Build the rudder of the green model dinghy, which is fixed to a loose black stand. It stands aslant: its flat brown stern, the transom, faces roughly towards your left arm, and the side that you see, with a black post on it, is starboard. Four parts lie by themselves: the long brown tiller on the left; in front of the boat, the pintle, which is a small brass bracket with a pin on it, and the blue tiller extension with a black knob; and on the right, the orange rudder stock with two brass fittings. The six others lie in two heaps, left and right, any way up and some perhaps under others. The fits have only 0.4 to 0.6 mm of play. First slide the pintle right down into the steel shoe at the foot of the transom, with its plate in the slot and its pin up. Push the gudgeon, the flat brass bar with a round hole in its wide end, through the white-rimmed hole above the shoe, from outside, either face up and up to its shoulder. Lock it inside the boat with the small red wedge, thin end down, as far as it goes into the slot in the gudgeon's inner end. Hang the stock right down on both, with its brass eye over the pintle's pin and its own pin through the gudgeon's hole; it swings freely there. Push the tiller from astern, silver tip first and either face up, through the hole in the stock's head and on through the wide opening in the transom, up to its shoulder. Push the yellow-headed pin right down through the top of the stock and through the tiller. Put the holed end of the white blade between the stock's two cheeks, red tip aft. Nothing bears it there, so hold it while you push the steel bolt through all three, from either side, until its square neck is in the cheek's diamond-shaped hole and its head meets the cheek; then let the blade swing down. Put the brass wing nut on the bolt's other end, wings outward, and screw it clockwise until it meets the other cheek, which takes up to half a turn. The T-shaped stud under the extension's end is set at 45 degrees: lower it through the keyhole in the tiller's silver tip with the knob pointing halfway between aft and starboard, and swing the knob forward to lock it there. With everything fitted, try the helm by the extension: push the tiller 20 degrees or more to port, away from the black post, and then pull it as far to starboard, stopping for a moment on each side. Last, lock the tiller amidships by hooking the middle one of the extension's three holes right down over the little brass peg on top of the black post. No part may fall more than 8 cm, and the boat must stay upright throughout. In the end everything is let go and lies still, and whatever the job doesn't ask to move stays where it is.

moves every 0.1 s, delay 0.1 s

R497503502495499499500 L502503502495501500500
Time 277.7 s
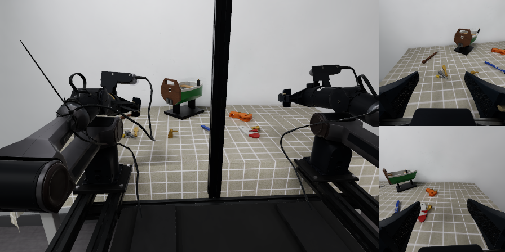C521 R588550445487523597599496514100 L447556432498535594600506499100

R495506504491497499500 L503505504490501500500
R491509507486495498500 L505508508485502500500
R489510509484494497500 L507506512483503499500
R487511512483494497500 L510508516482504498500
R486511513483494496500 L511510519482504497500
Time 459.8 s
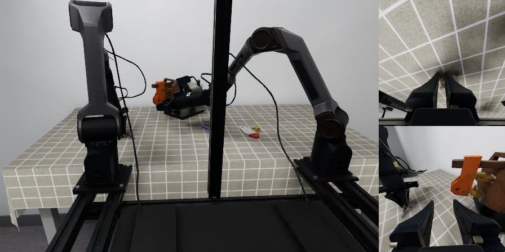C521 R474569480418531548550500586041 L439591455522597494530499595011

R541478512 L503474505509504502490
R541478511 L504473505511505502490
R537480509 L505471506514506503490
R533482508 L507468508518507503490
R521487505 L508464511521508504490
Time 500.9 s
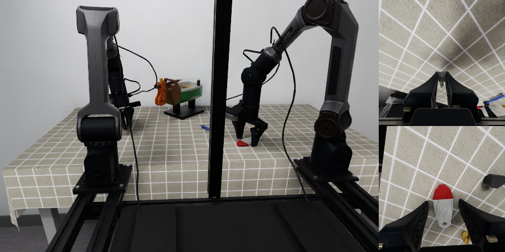C521 R551591443499600500445500584064 L443586461518596480573501568014

R502504499
R502504499
R501503499
R501502499
hold
R500501500500500500460
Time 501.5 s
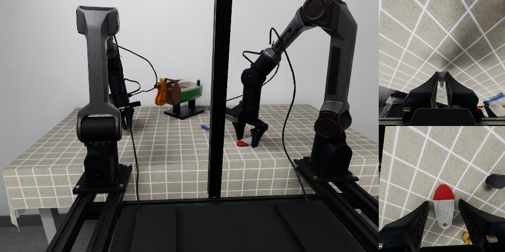C521 R551592443500600500445500584064 L443586461518596480573501568014

R500500500500500500460
R500500500500500500460
R500500500500501500460
R500500500500500500460
R500500500500500500460
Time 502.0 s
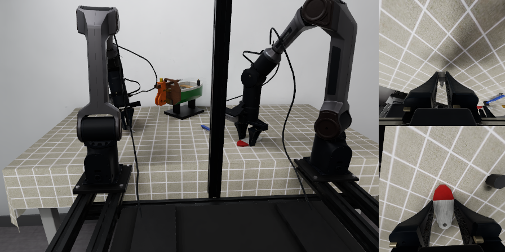C521 R551592443500600500445500583041 L443586461518596480573501568015

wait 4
R499495499 L501495499502501499490
R498489499501499501490 L501491498503502499490
R496486499502499502490 L501486495505502499490
R494483500504498504490 L502485492505502499490
R491482499507496507490 L503485490505502498490
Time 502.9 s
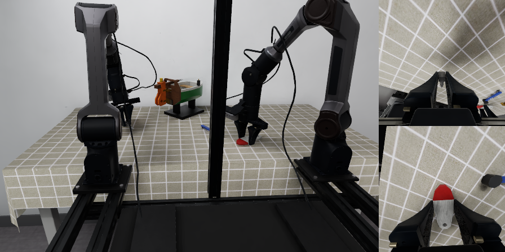C521 R551590443498600502445497583041 L442582461517597484574498567015

R488482498509495509490 L504485491506502498490
R481481499511493513490 L504485491507502498490
R474479503514493516490 L504485492507502498490
R469478505515492518490 L504485493508502498490
R466477505516492519490 L504485493508503498490
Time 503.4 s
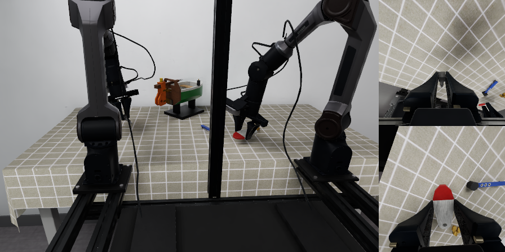C521 R546584443484598514440479577041 L443574458517598493576491564015

R462476505516492519490 L504485494508503499490
R460475506515492519490 L504485494509503499490
R457475507515492519490 L504484494510503499490
R455475508515491519490 L504482494511503499490
R466481505511494514490 L503488497508502499490
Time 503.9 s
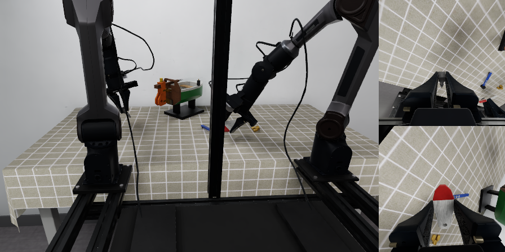C521 R532577445460586530440450562041 L443566455518598504579483558015

R466482506510495513490 L503487497509503500490
R463484507509495514490 L504484496511504500490
R464485507509495513490 L504484496511504500490
R459482509510495514490 L504482496513504501490
R455481510510495515490 L503481496514504501490
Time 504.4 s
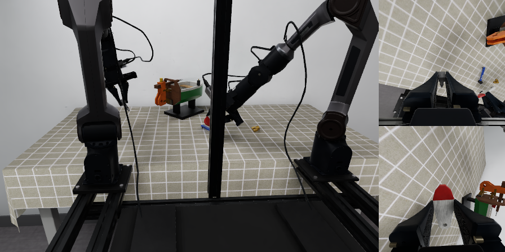C521 R519573448444574536444433550041 L444558453517597517583476551015

R454481510511496515490 L503481496514504501490
R453481511510497515490 L503481497514505502490
R452482513510497515490 L504481497514505503490
R451482513511497516490 L503480497515505503490
R465485509508497512490 L502487499511503501490
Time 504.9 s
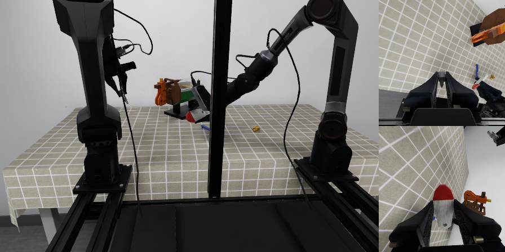C521 R503570452431559541453420537041 L445549450515593534587471540015

R464485509508498512490 L502488500510504502490
R460486510508498513490 L503487500511504503490
R453485511510497515490 L503483499514505504490
R465485508508498512490 L502488500510503502490
R465485509508499512490 L502487501511504503490
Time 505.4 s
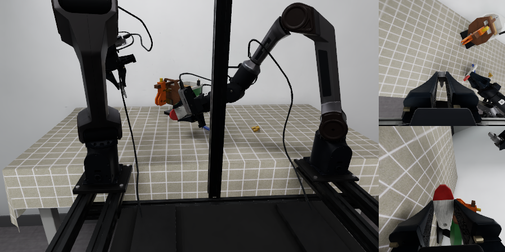C521 R488570456422545544463411526041 L445542448513587547591470529015

R460486510509499514490 L503485500513505504490
R459487510509499514490 L503483500513505505490
R460487510509499515490 L503480500515506507490
R460487510509499515490 L503478500517508509490
R464486510509499515490 L503478500518509510490
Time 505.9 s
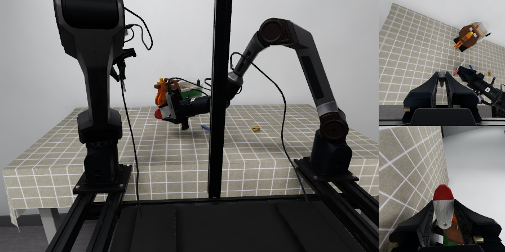C521 R474570460416529546475404514041 L446535447511579560595474517015

R468486508508500514490 L504479501518510511490
R474486506506500512490 L504482503517511512490
R477486505506500511490 L504485504516512513490
R480486505505500510490 L505492507514513514490
R481487504505500509490 L505498509512515514490
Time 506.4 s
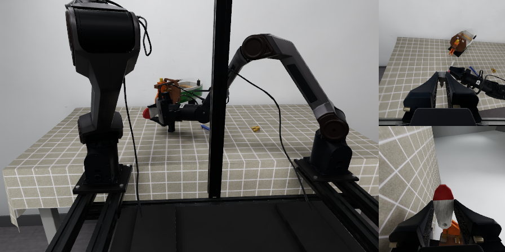C521 R464571464413514547487401506041 L448527446509565575599490496015

R482487503504500509490 L505510514508517512490
R482487503504500509490 L507519517504519511490
R485487504504500509490 L506530520500518507490
R487487506503501508490 L505537522496516505490
R491486505503501507490 L504532518496512503490
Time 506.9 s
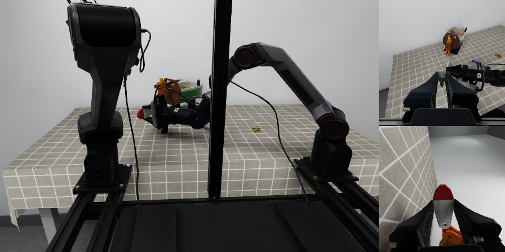C521 R458572465412506547494400501041 L451533450519563576595508470015

R494486506502500506490 L504530517495510500490
R496485506501500506490 L503529515494508499490
R498485507501500506490 L503529514494507498490
R498486508501500506490 L503526512495506498490
R498486506501500505490 L502518508497504498490
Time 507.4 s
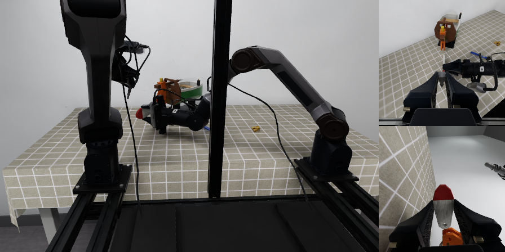C521 R457572467412503547496400499041 L452545456529569566589507455015

R498486506500500505490 L502516507497502498490
R499485505500500505490 L502514506497501498490
R499485506500500505490 L502514506496501498490
R499485506500500504490 L502513505497501498490
R499485505500500504490 L502512506497501498490
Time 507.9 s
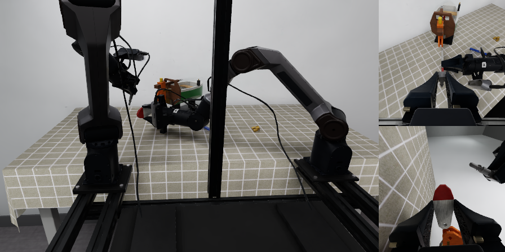C521 R458572469412502547497400499041 L453550458532572561587503450015

R499485505501500504490 L501511506497501498490
R499485505501500504490 L501511506497501498490
R498485504500500504490 L501507506
R498485503500500504490 L501503505
R498485502500500504490 L501501505
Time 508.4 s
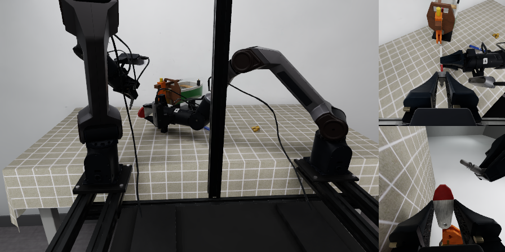C521 R459572470412502547497400499041 L453554458535574557586500448015

R497485502500500504490 L501500505
R497485502500501504490 L501500505
R498486502501501504490 L501500505
R498488501501500503490 L500500504
R499492501 L500500502
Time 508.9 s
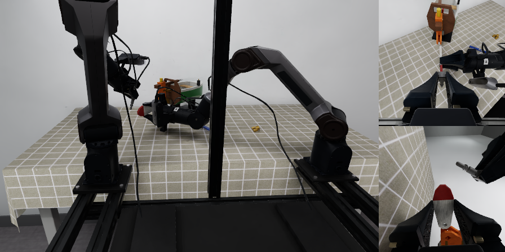C521 R458570470412501547498400499041 L453554459535574557586499448015

R499495500
R500498500
hold
hold
hold
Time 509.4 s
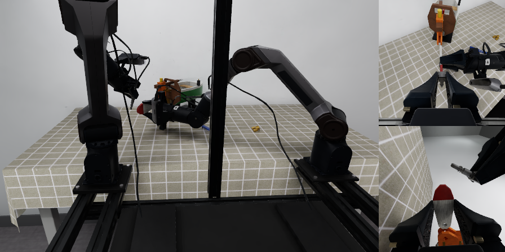C521 R458568470412499547500400499041 L453554460535574558586499449015

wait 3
R499501502500502500490
R497501504500503500490
R496501505501504500490
R495504505500505500490
R497508503500503498490
R498510499
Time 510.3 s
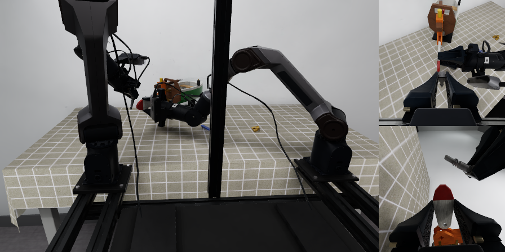C521 R457566473415496552503400497041 L453554460535574558586499449015

R498511497
R498511497
R498511497
R498511497
R498509497
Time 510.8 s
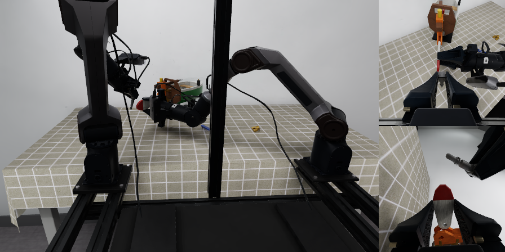C521 R457566474415496552503400497042 L453554460535574558586499449015

R498506498
R499503499
hold
hold
hold
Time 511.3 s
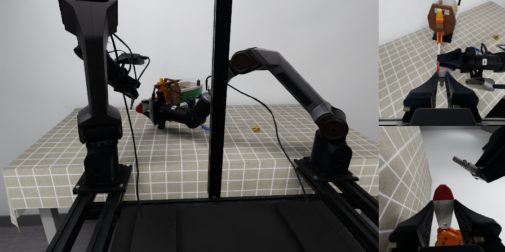C521 R457568473415498552501400498042 L453554460535574558586499449015

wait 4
R501500502
R503500504499501501490
R503500504
R503500504
R502499503
R502499503
R503499504
R503499504
R503499504
R503499504
R503499504
R502499503
R502499501
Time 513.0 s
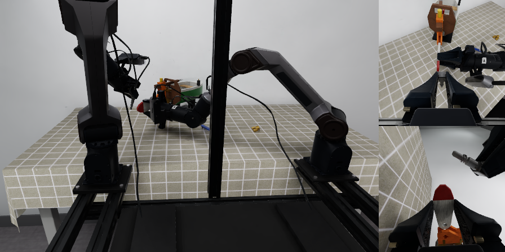C521 R458568475415498553501400499042 L453554460535574558586499449015

R501499500
R501499499
R502500499
R501499499
R500497500
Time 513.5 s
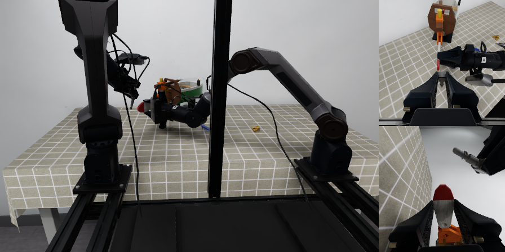C521 R458569475415499553501400499042 L453554460535574558586499449015

R500498500
R499499500
R500499500
R501498500
R501498501
R502498503
R502498502
R501498501
hold
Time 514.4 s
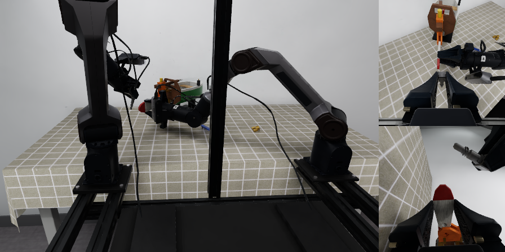C521 R459569476415499553501400499042 L453554460535574558586499449015

R500498499
R500498499
R500498499
R500498499
hold
hold
R500498499
R500498500
R500498500
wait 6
R501500502500499500508
R503500504
